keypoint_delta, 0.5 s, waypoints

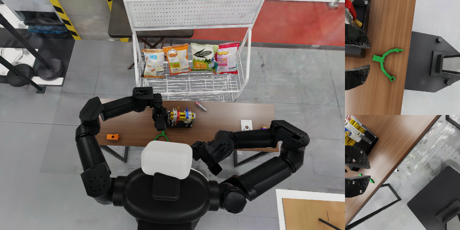R 83 1138 222, -23 94 25, -73 0 -68, 14. L -67 1224 373, 6 97 -22, -100 5 -8, 34. Camera 1327, -1 94 35, 100 1 0

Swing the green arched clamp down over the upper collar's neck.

R500500500503500503496500497 L510516495478501519487504497
